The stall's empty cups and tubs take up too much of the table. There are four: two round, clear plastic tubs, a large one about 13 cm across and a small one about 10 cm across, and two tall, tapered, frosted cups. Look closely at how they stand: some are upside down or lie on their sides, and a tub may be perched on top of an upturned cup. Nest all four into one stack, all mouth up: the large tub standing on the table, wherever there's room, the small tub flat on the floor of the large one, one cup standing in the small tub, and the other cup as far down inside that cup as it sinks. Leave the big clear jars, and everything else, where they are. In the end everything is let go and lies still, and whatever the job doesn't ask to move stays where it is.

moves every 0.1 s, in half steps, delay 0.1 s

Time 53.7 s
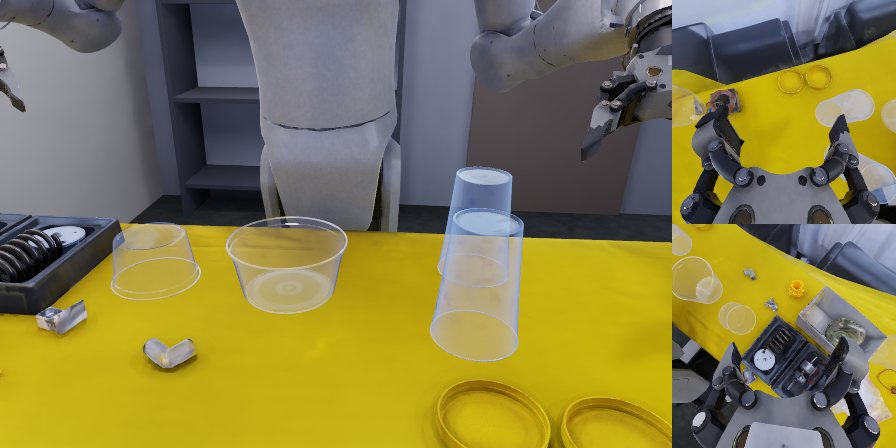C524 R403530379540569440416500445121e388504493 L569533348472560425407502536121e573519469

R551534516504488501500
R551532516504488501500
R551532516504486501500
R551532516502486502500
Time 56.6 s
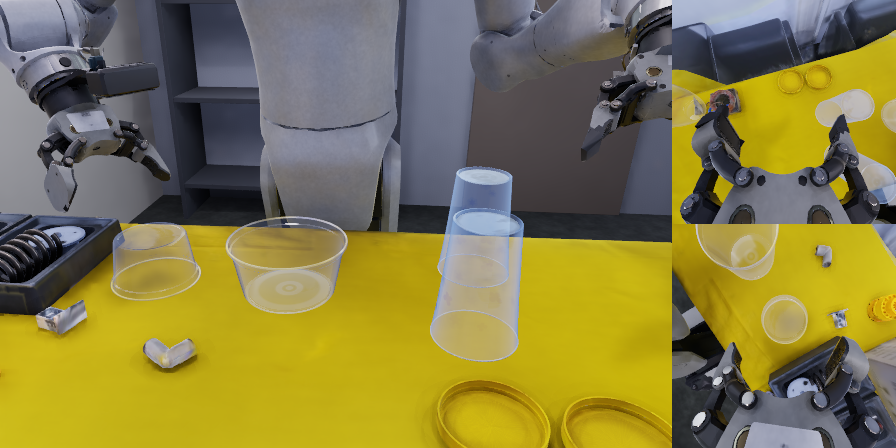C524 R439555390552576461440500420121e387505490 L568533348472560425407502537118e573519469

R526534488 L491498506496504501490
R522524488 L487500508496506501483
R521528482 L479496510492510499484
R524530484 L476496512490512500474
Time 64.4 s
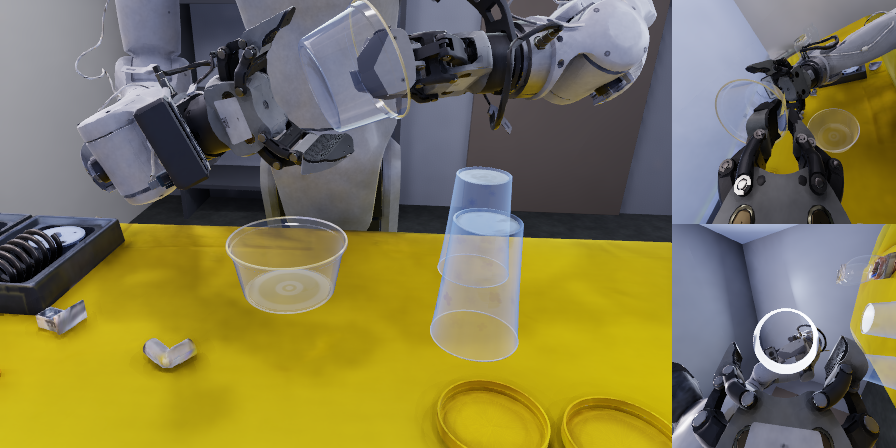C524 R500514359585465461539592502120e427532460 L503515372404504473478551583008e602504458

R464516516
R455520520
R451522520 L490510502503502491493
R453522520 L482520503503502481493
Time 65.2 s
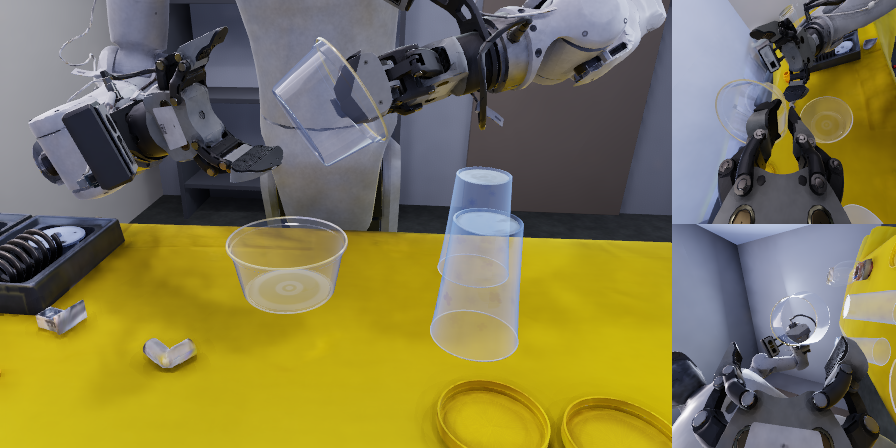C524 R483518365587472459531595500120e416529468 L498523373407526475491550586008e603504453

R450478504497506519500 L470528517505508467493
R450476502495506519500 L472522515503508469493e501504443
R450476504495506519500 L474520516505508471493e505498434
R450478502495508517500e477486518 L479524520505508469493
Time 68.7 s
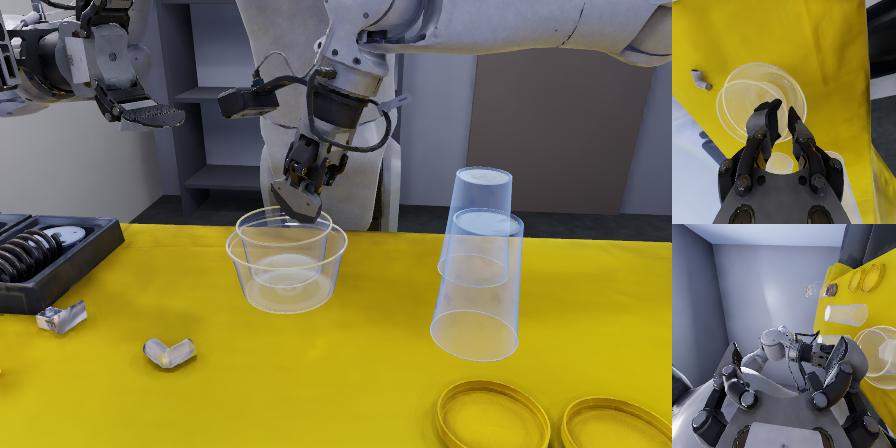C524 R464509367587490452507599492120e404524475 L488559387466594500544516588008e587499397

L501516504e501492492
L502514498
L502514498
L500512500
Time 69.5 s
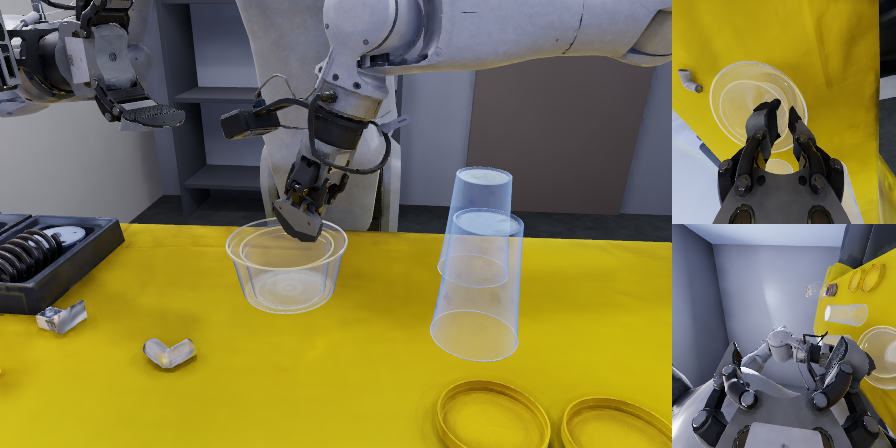C524 R464509367587490452507599492120e404524475 L488564387466594499544516588013e587499397

hold
hold
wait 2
L508478499
L516456497
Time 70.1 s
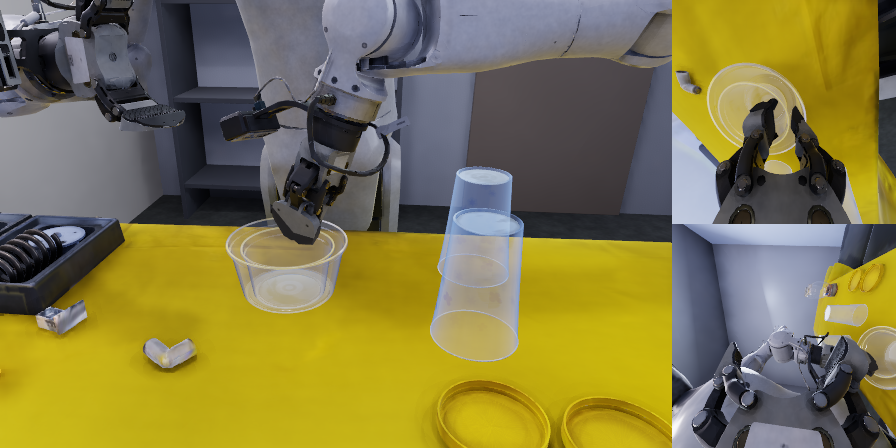C524 R464509367587490452507599492120e404524475 L487565388466594500544516588017e587500397

L525434494500498502520
L533426492503496504520
L541440489503494504533
L547456488505492505524
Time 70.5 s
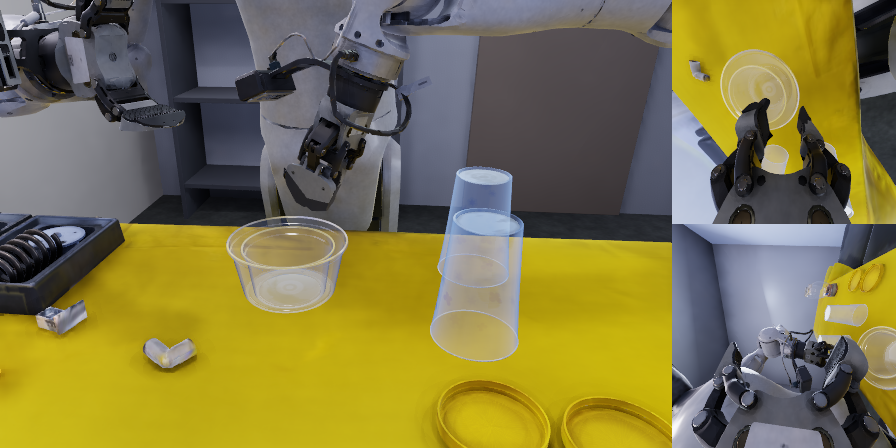C524 R464509367587490452507599492120e404524475 L494552388465594502542514590040e594493398

L551468491505492505534
L553470489505492503523
L552474495505492503534
L554476493505492503524
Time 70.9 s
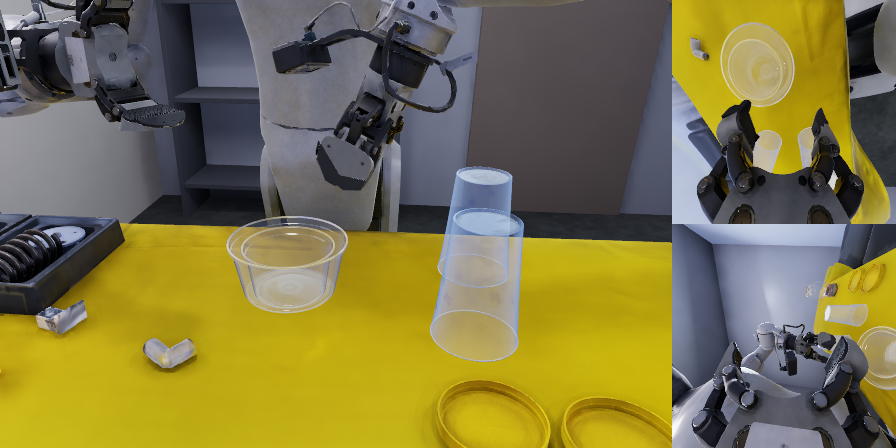C524 R464509367587490452507599492120e404524475 L503547387463593504537512592077e603486402

L556478497504492501534
L556480497504492501523
L557482501505492503513
L559484498504492501500
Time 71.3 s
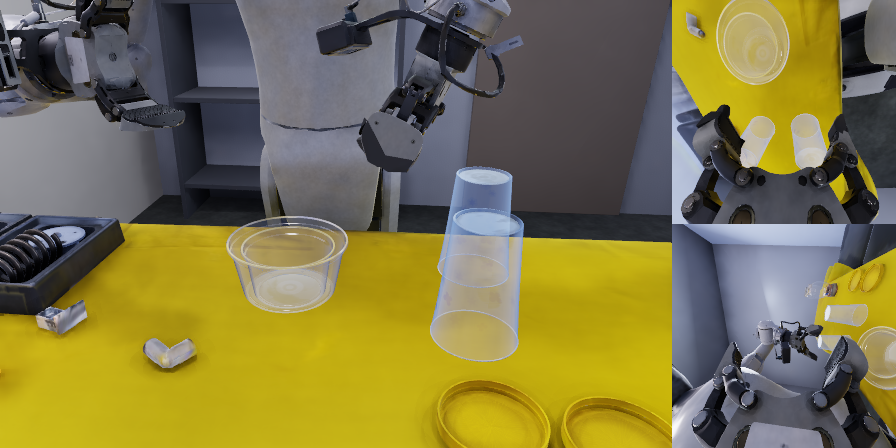C524 R464509367587490452507599492120e404524475 L515542386460591505531509595119e613476411

L559486500504492499500
L557486501504492501500
L559488502504492501500
L561490502504490499500
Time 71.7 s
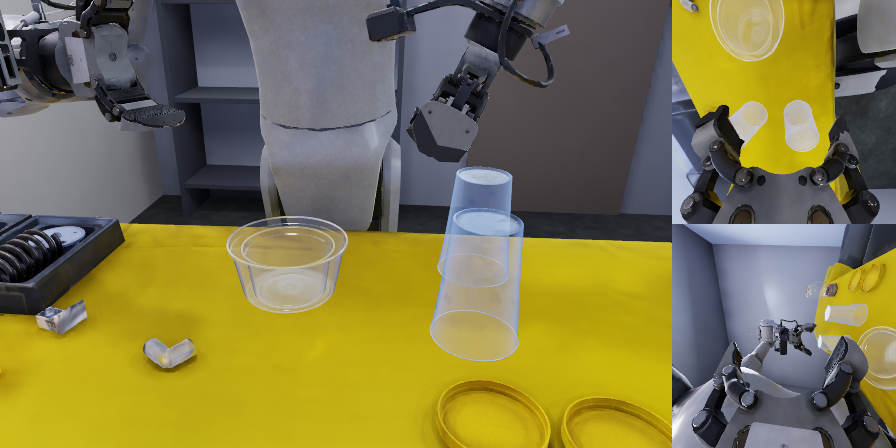C524 R464509367587490452507599492120e404524475 L525539386458591506527506596120e619466420

L560494504504490499500
L558496505504492499500
L537498502504494497500
L531500503504494497500
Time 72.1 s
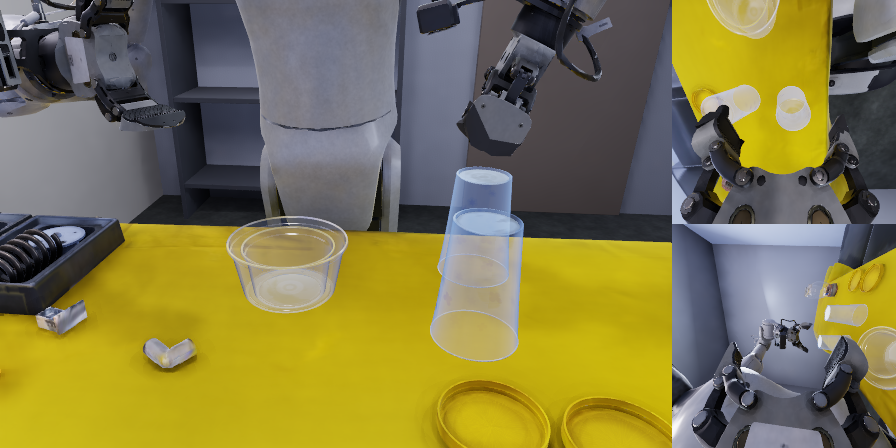C524 R464509367587490452507599492120e404524475 L537537387457590506520504598120e622455429

L531500505502496502500
L535502504502494500500
L527502506504494497500
L519504505
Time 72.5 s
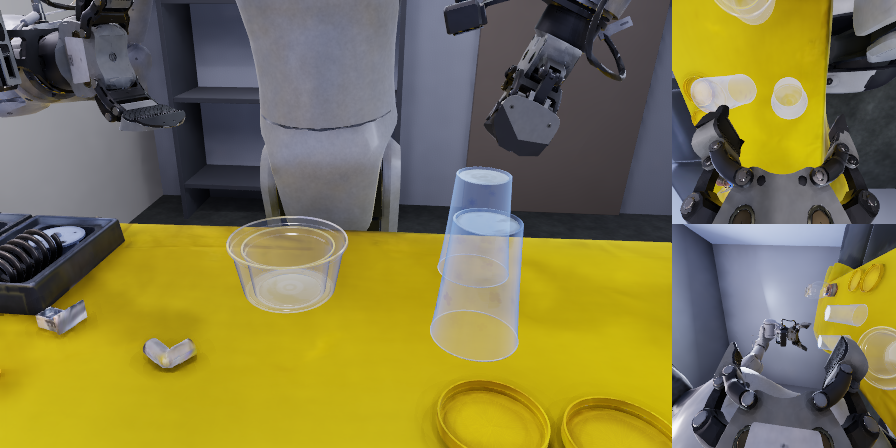C524 R464509367587490452507599492120e404524475 L543537387458590505517502599120e623449434

L515506504502496500500
L515508504
L513508504502496500500
L511506504
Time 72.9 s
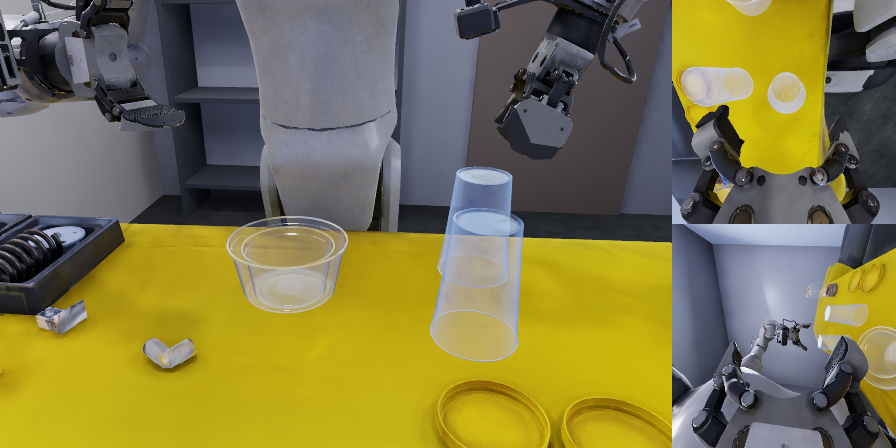C524 R464509367587490452507599492120e404524475 L546538388458591505514501599120e623447436

L511506504502496500500
L511504502
L506504501
hold
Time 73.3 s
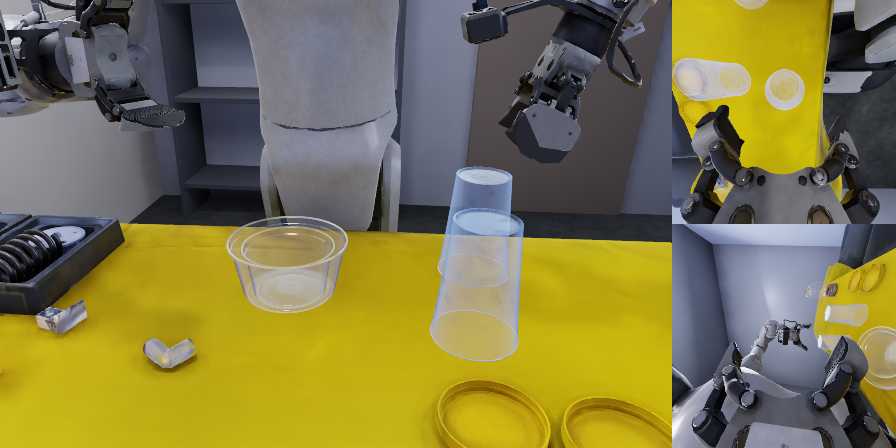C524 R464509367587490452507599492120e404524475 L548539389458591505512500599120e623446437

Le499492496
Le499492496
hold
hold
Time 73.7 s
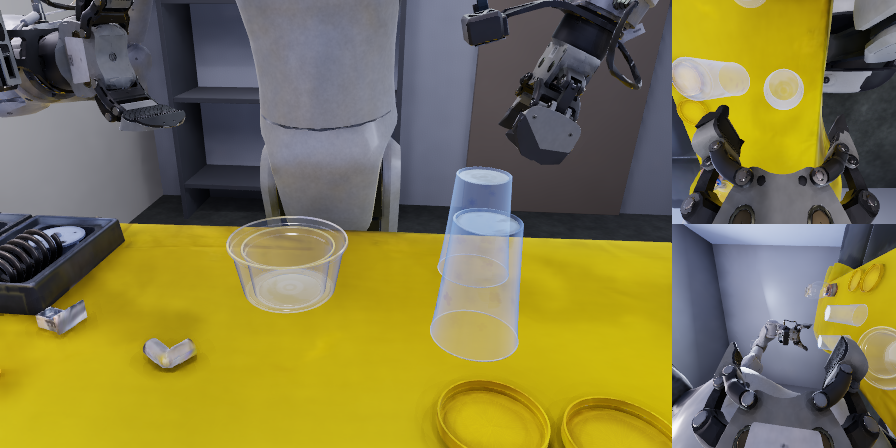C524 R464509367587490452507599492120e404524475 L548539389458591506512499599120e623445436

hold
hold
hold
hold
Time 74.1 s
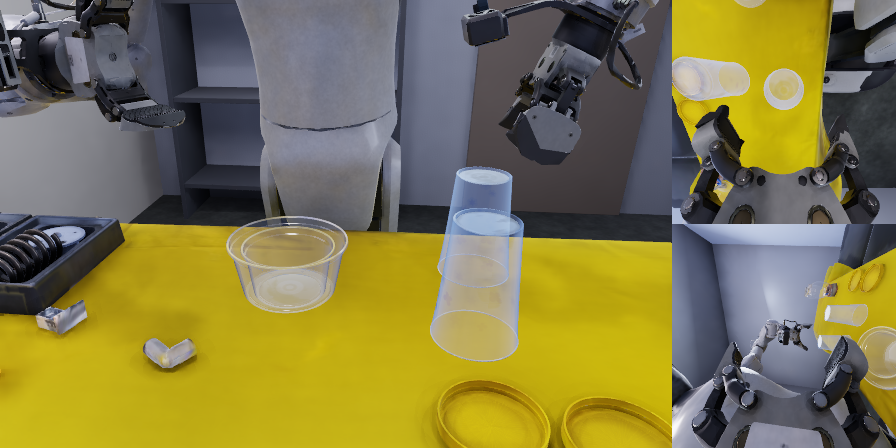C524 R464509367587490452507599492120e404524475 L548540389458591506512499599120e623446436

R502502500 L488526502
R504504501 L474554504
R504504501 L477542510
R507508503 L481534509
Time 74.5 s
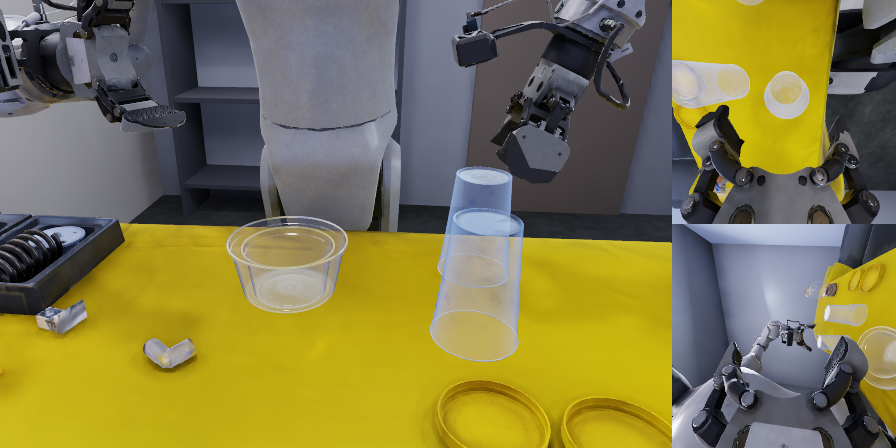C524 R464510367587490452507599492120e404524475 L546545389458591505511500599120e623450433

R509510503 L483540505
R511514502 L481540509
R511514502 L485532509
R511514504 L491520506502500502460
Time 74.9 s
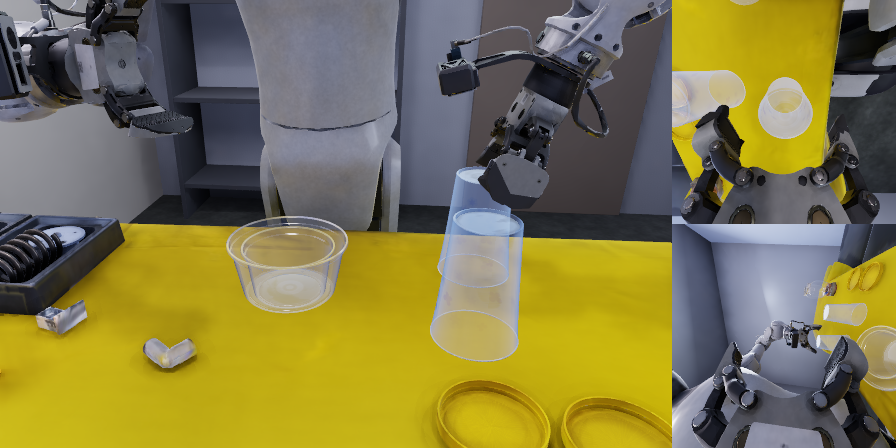C524 R466511368587490452507599492120e405524476 L542552389458591505512500599120e623456430

R511512504 L495512505502500502460
R509512505 L496506503500500500460
R509512503 L496502503500500500460
R509514503 L499502504502500500460
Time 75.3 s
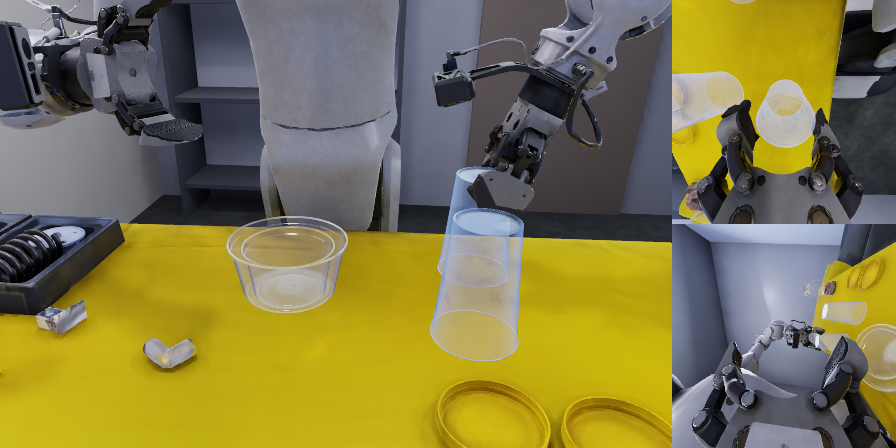C524 R468513369587490452507599492120e406524477 L542554389458590505511500599077e622458429

R511514504 L499502504502500500460
R511514504 L499502504500500500460
R509514505 L499502504500500500460
R509514505 L499484504499500504490
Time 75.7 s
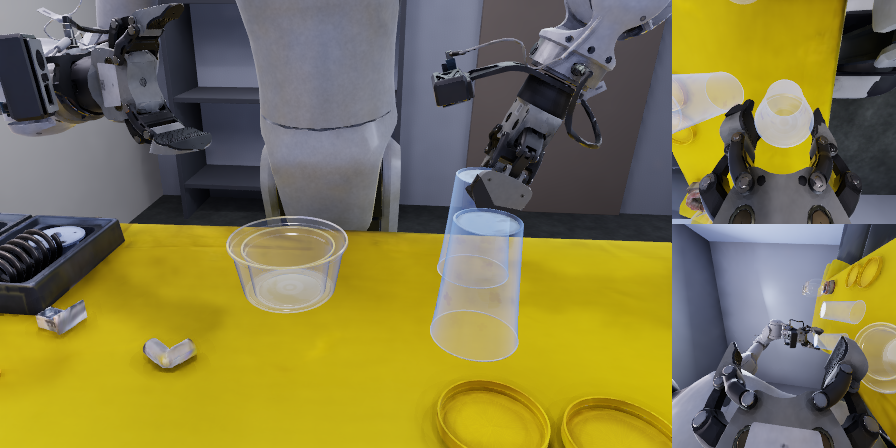C524 R470516370587490452507599492120e407524477 L541554389458590505511500599070e622457429

R509514505 L499468504497500509490
R509512505 L492462499489498518490
R509512505 L485462494481498530490
R509514505 L482470501481496532490
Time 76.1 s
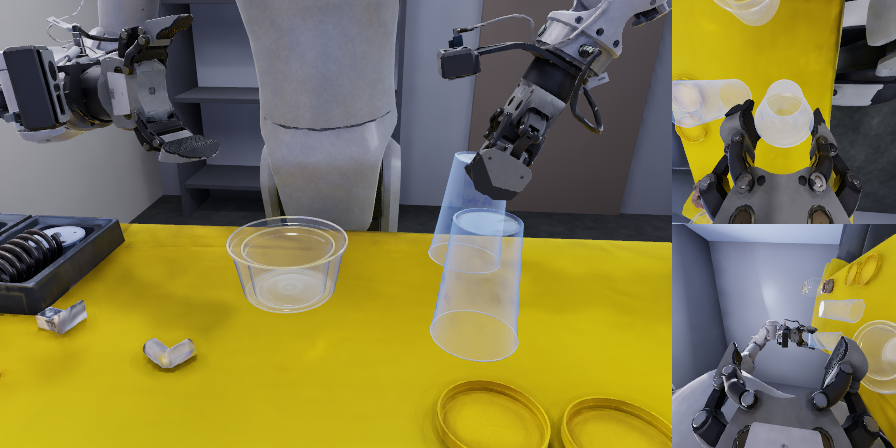C524 R471518370587490452507599492120e408524478 L539548389447585499510507599070e623451432

R509514505 L480474503481494530490
R509514505 L472474505481496532490
R509514505 L470476505483496531490
R509514505 L470480501483494529490
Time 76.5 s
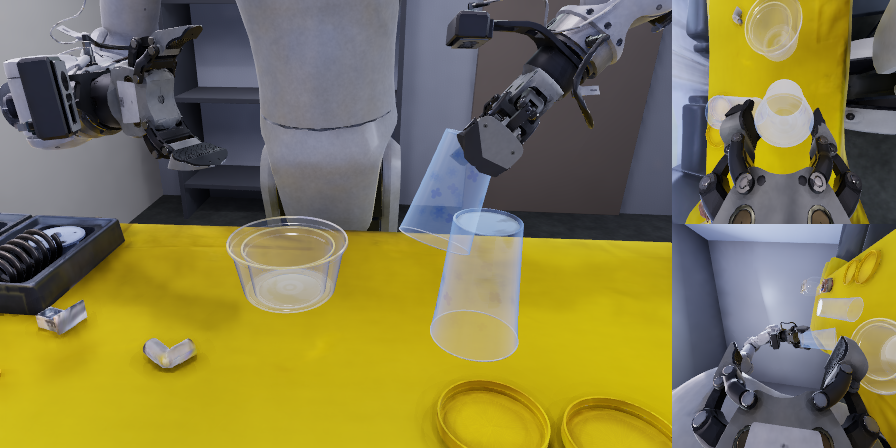C524 R473520371587490452507599492120e409524479 L534542388429569485503524597070e622445436

R509514505 L470482501481494530490
R511512504 L468482501481496532490
R511512504 L468482501481496532490
R509512505 L467484497479494530490
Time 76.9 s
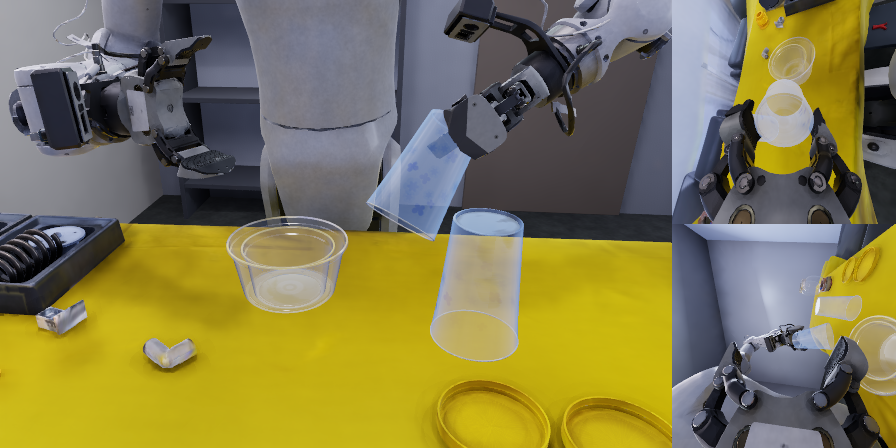C524 R475523372587490452507599492120e410524480 L527537387417548472491539592070e623447435

R509514505 L465486500481494530490
R511514504 L465486500481496530490
R511514504 L467486497479496530490
R511512502 L469486495479494530490
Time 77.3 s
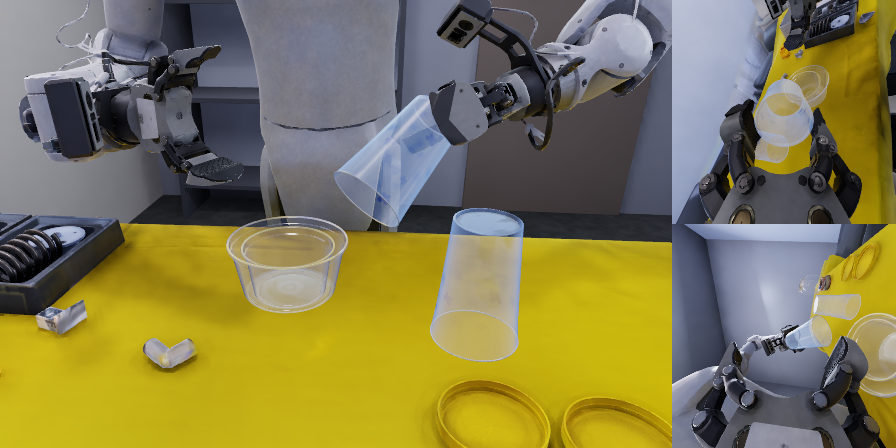C524 R476525373587490452507599492120e411524481 L520533385410523462477550584070e623457432

R511512502 L467486495479494530490
R511512502 L466488493477494530490
R511512502 L468488493479496530490
R508508501 L481496497489498518490
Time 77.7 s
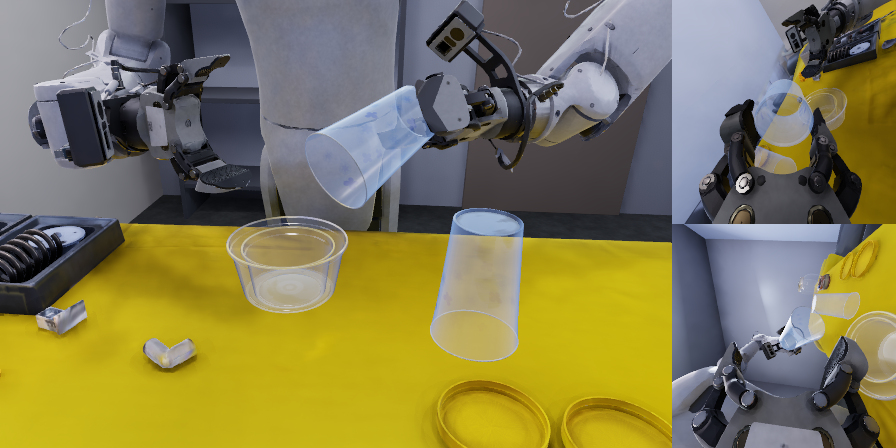C524 R478527374587490452507599492120e412525481 L515530383410499456463556574070e621470428

R508506501 L485496494488498514490e487544506
R508506501 L483490493485496517490e485550507
R508504501 L483490493487496516490
R506504499 L487494496490498512490
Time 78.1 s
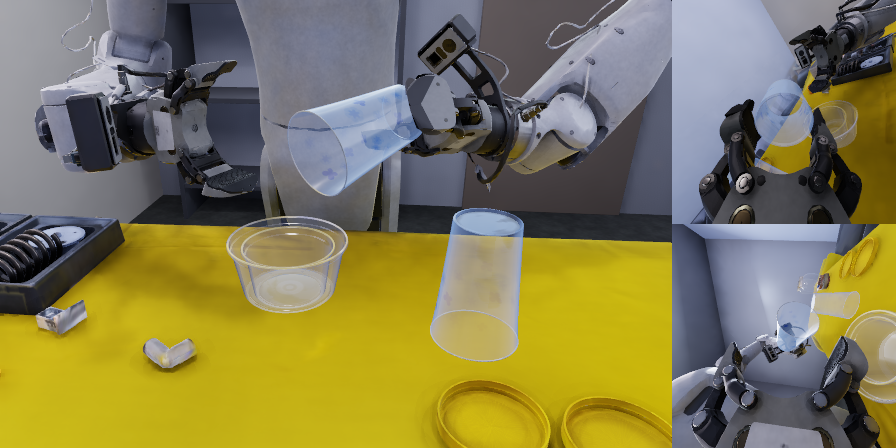C524 R480528374587490452507599492120e413525481 L511528382412483456454558568070e618481428

R506502499 L491494493491498510490
R506502497 L491494495491498510490
R506500497 L491492495491496510490
R504502497 L491492495491498510490
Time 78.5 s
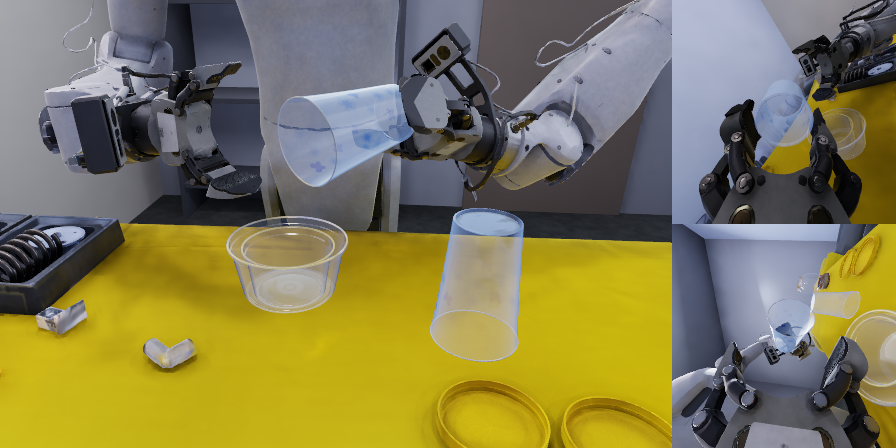C524 R481528374587490452507599492120e413525481 L509527382415472456449559563070e615487427

R504502497 L491492493491498510490
R504502497 L495496493495498507490e490522512
L498496498e496512513
hold
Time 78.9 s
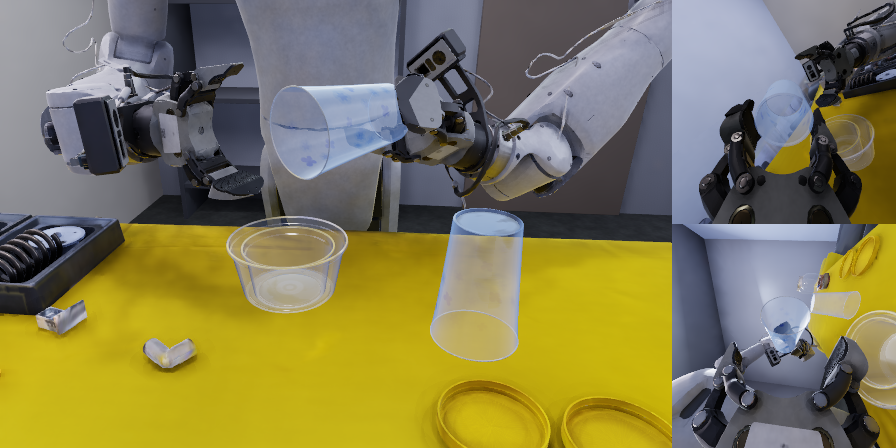C524 R481529374587490452507599492120e413525481 L507527381417466456445558560070e612491428

hold
hold
hold
hold
hold
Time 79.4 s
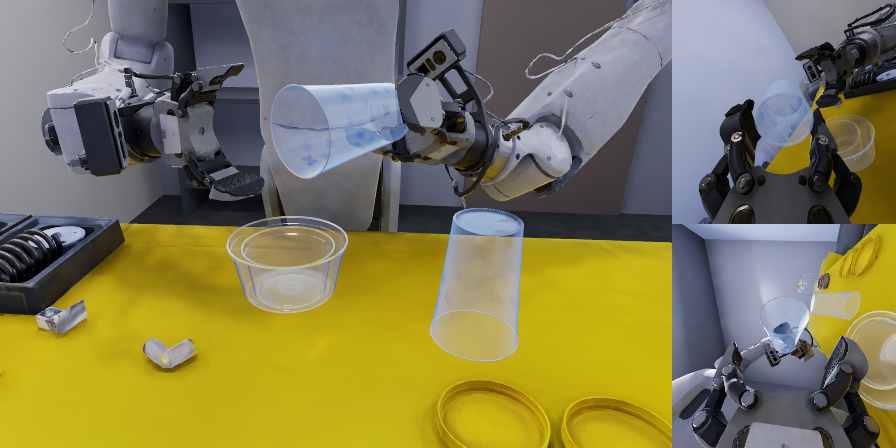C524 R481529374587490452507599492120e414525481 L507526381417466456445558560070e612492429

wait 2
R509498494
R520496489
R537490480
R550488471
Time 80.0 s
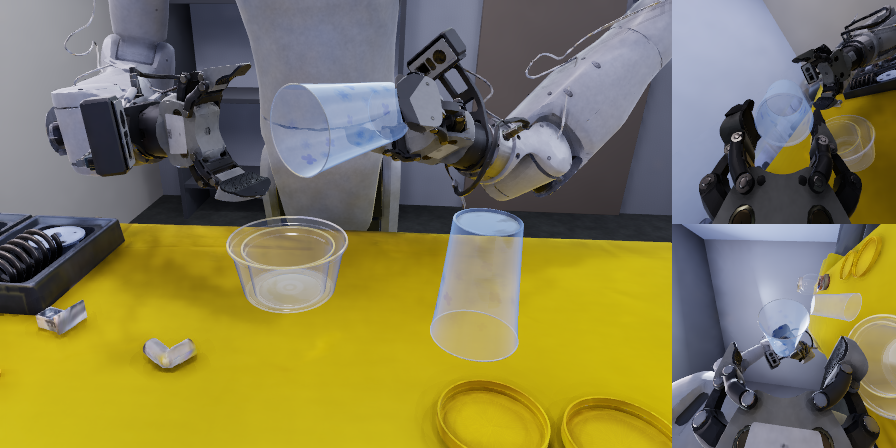C524 R484528372587490452507599492120e415526479 L507526381417466456445558560070e612492429

R550488471
R546490474
R537494480
R532494485 Le500506514
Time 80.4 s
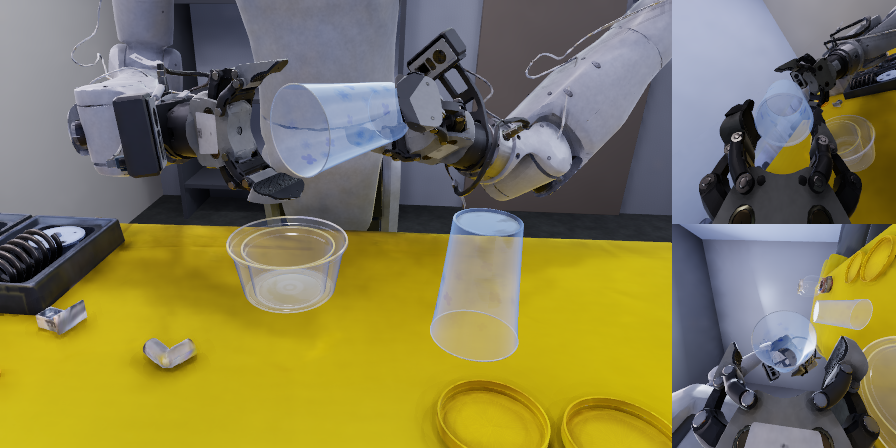C524 R494527367587490452507599492120e420529473 L507526381417466456445558560070e612492429

R519496491502500498460 Le500506514
R511496494502500498460
R504500497500500500460
R502500500500500500460
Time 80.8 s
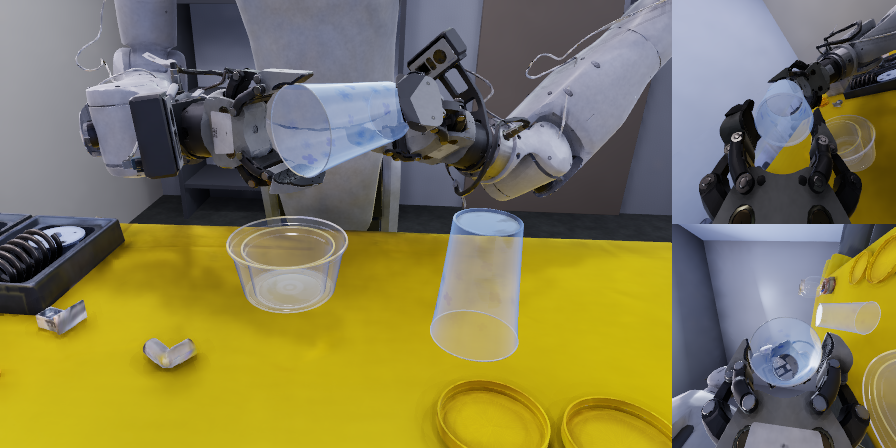C524 R497526365587490452508599493093e422530471 L507526381417466456445558559070e612492430

R502500500500500500460
R502500500500500500460
hold
L498502500500500500540
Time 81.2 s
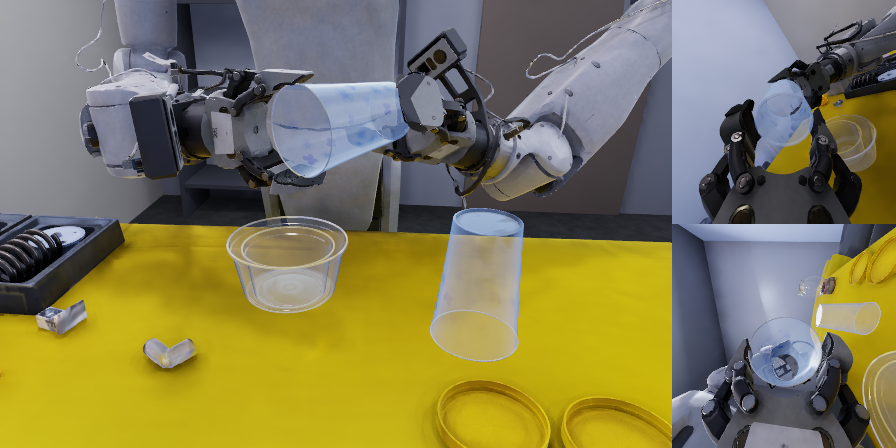C524 R497526364587490452508599493093e422530471 L507526381417466456444558559070e612492430

L498502500500500500540
L500500500500500500540
L504500497500500498525
L504500497500500498511
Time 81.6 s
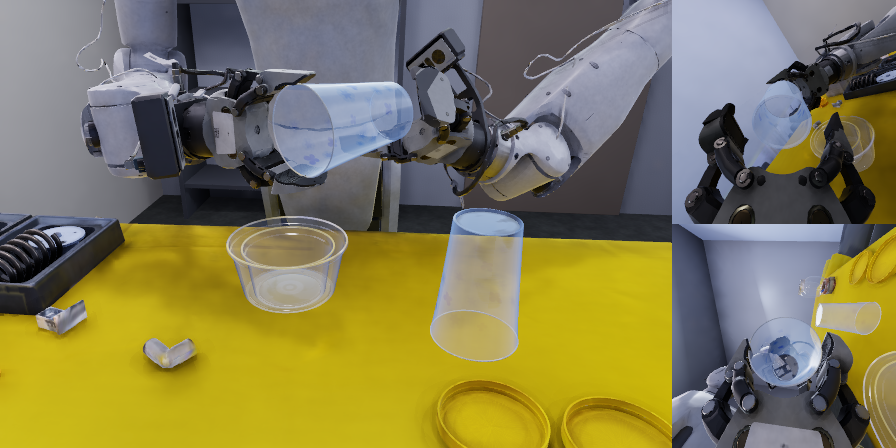C524 R497526365587490452508599493093e422530471 L507526381417466456444558560109e612493430

L502500498498500500505
hold
hold
hold
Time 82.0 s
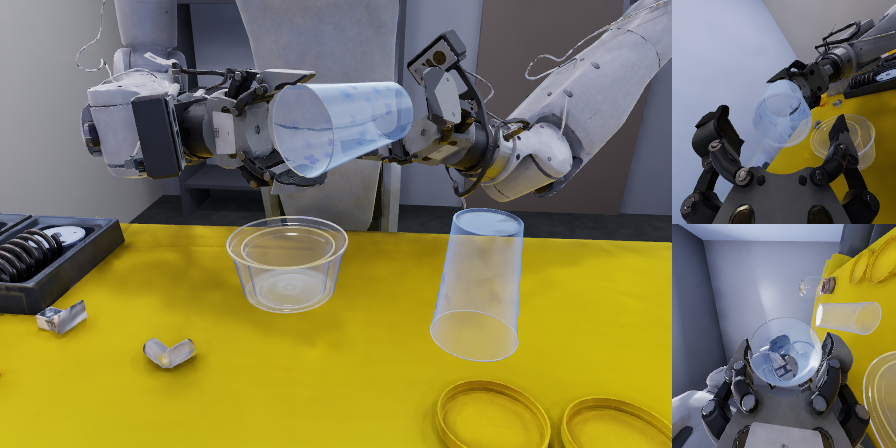C524 R497526365587490452508599493093e422530471 L507526381417466456445558560120e612493430

L509502505
L518506509
L529516515
L535518518
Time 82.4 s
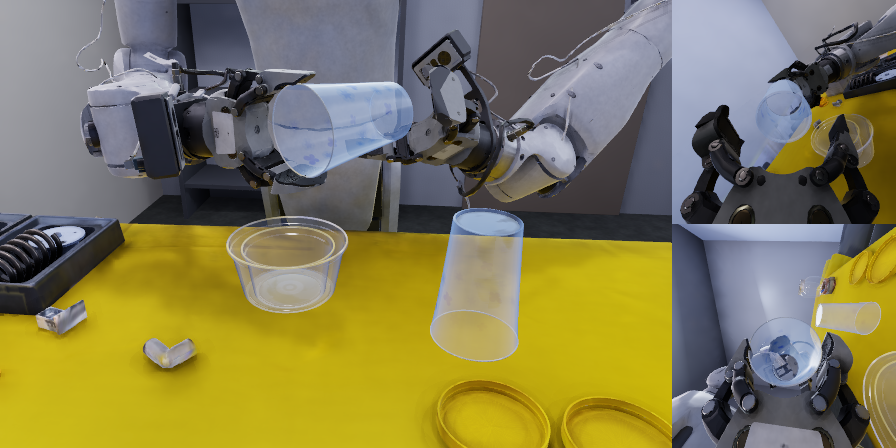C524 R497526365587490452508599493093e422530471 L509527382417465457445559559120e613492431

R497498505493498505490 L538520520
R495498509486498512490 L537520518e508492523
R494496511477498520490 L535518516506496499500e508492525
R492492513471496523490 L533518515510494498500
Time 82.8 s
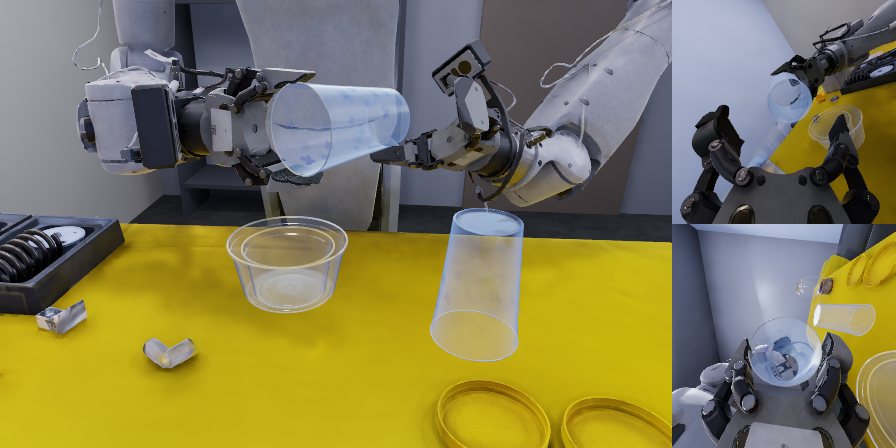C524 R497526365588492453502599486093e420530471 L517530386417465456444558559120e614490434

R492494515469496523490 L526516508518492499500
R492494515469496523490 L520514499522488500500
R494496515471496523490 L517514493527488502500
R494494513472496525490 L517516491527488502500
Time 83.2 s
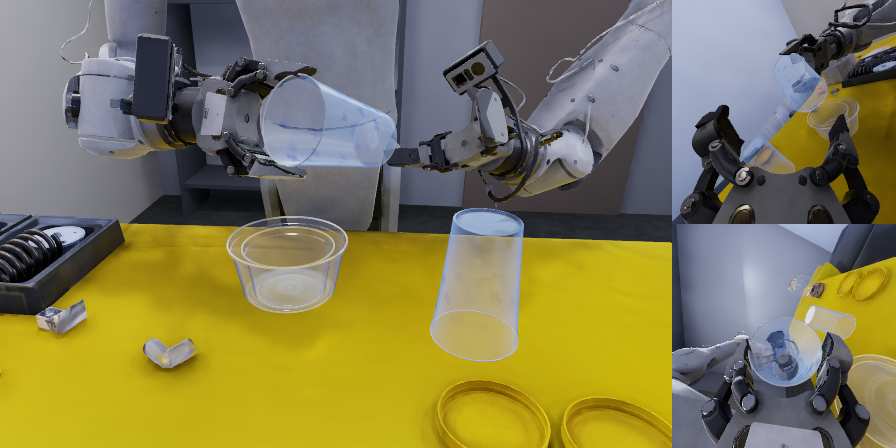C524 R495525368590497457486593465093e415529471 L522533386421472446440550562120e616487436

R494494513472494525490 L518518487526486500500
R494492513469494523490 L520520485526486500500
R494496513469496523490e488496502 L522520484525488502500e507488515
R496496513472496525490e488496504 L521520482525488502500e506488513
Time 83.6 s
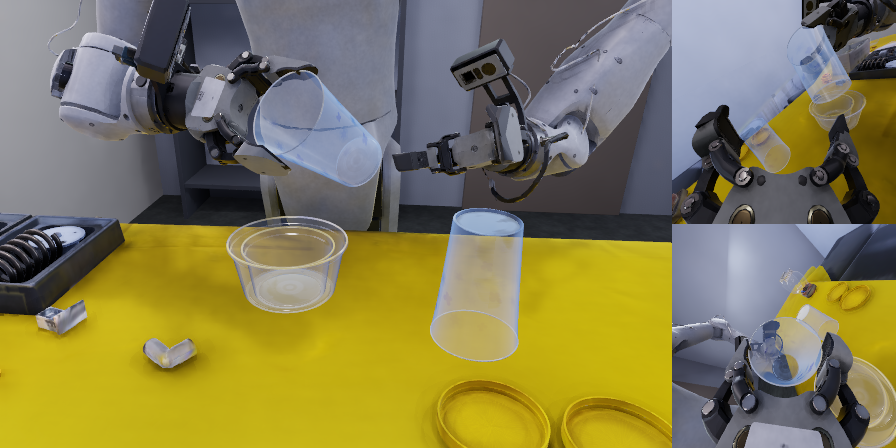C524 R494525370591504460472579445093e411527470 L526536382427482434433538564120e618484437

R494496511472496525490 L525520480524484500500
R494496511471494523490 L525518480524484500500
R496498511471496523490 L525518480525486502500
R495498509472496525490 L525518482525486502500
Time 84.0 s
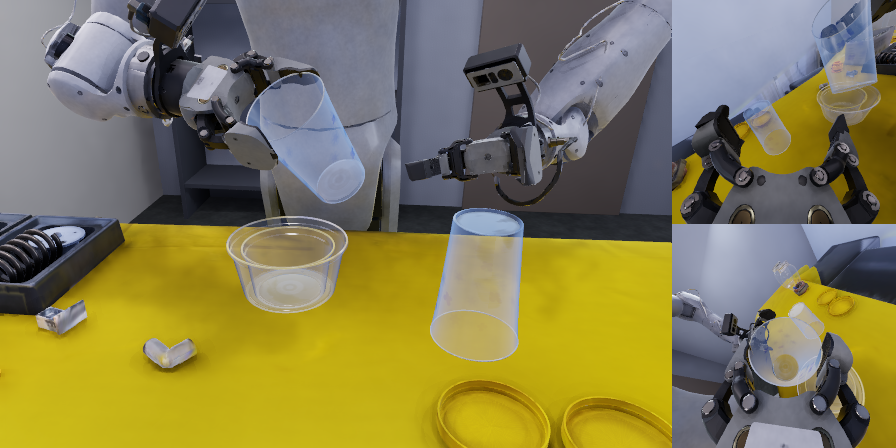C524 R492525372591512460461560430093e408526470 L531540377435495425426526562120e619481439

R498498512472494525490 L525518482525486502500
R496500511472494525490 L526516484525486502500
R497500509471494523490 L526514484523484502500
R499500508475496520490 L520514489521486503500
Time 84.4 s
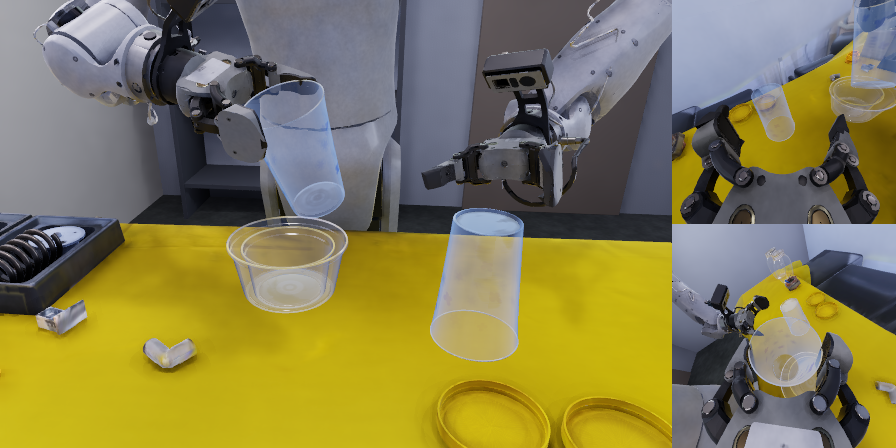C524 R491525374589521460455536419093e405525471 L537544373443508418419515557120e620477438

R501500508484496513490 L513510494514492502500
R501502508486496512490 L511508494512492502500
R499506504484496515490 L511508492512490502500
R501502506484496513490 L507506493511492502500
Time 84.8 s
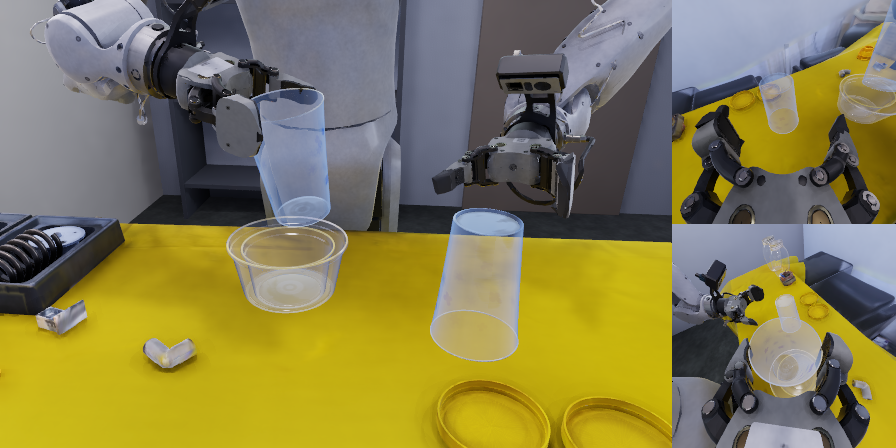C524 R491526374587526459453520414093e403524471 L540546371450516415415507552120e621475438

R501502504487498510490 L507506495510494500500
R503502506487496510490 L505506493510494500500
R503504506487496510490 L501504492511492502500
R503504504488496512490 L500504490511492502500
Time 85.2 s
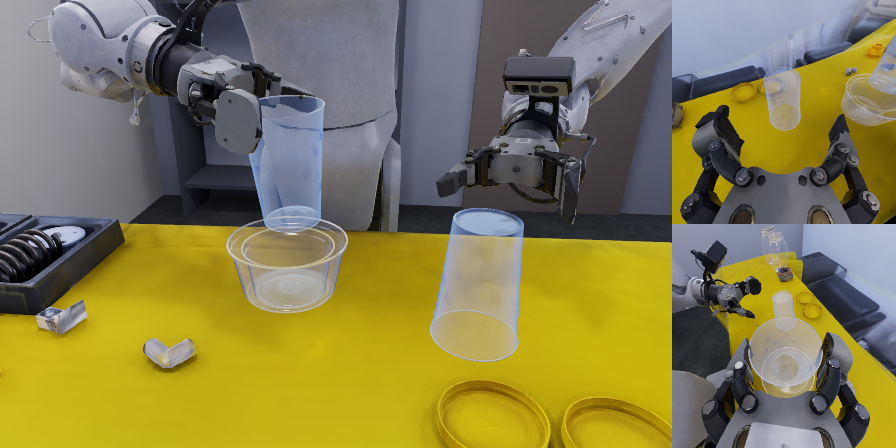C524 R490527375586529458454509412093e402524471 L541548370453522414413503549120e621474437

R501504504489498508490 L499502492509494503500
R503500504494498503490e505502505
R503500504
R500498500
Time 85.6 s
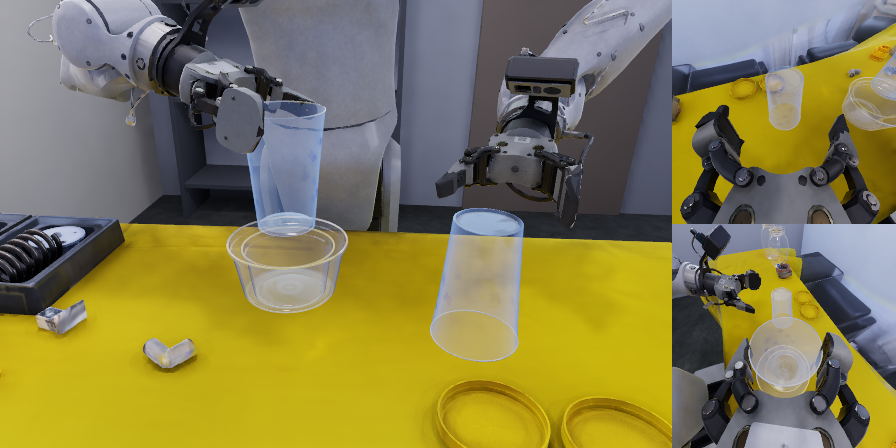C524 R491528375585531457455500411093e402524471 L541548369456526414411499545120e621474437

hold
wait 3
R500516502 L494504487
R500532502 L485510472
R498554502 L477510457
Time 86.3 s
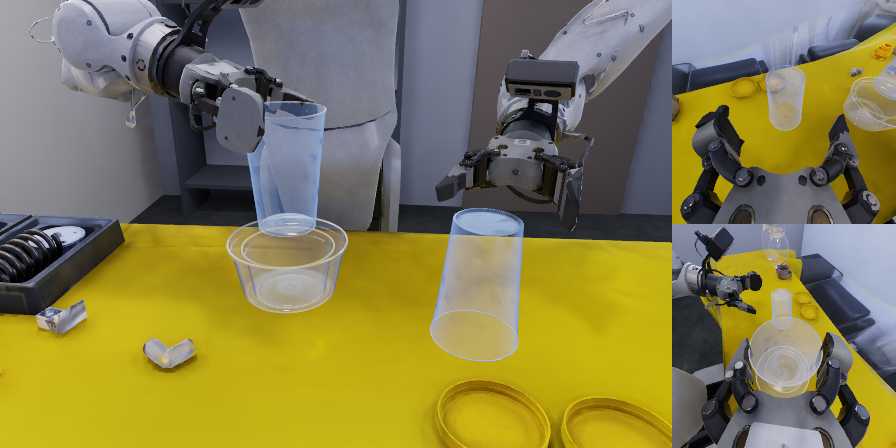C524 R491528375585530457455499411093e402524471 L541549368457527414411499545120e621474437

R501558504502500498490 L476510453
R501544504 L482506464
R500536502 L485506472
R500532500 L486506476
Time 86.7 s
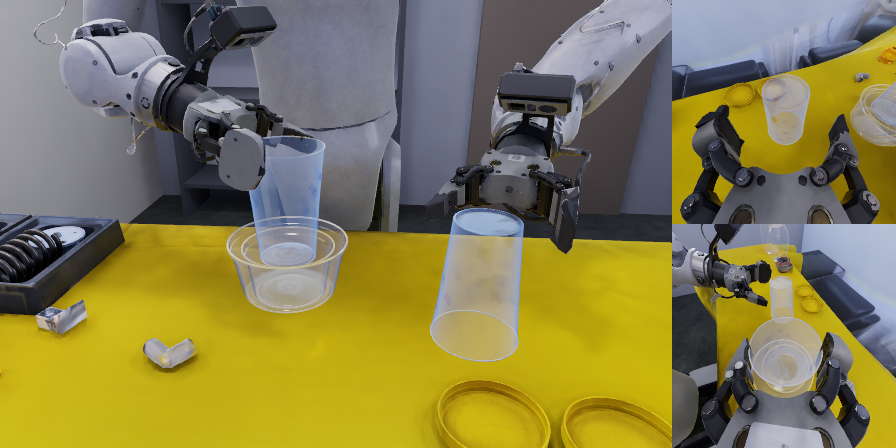C524 R490538375585529457455500411093e403524474 L536551359457527414411499545120e619481436

R500532502 L486504476
R502524502e489496496 L489502484
R502520502e487496494 L492502487
R500518502 L492504487
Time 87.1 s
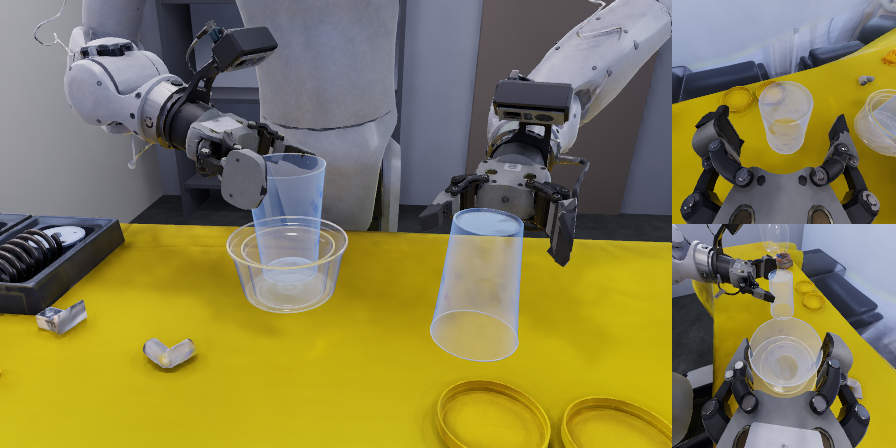C524 R490542375586529457455500411093e403523474 L534552355457526414410499545120e617485436

R500516500 L492504489
R500514500 L492502491
R500514500 L492502491
R500510500 L495502493
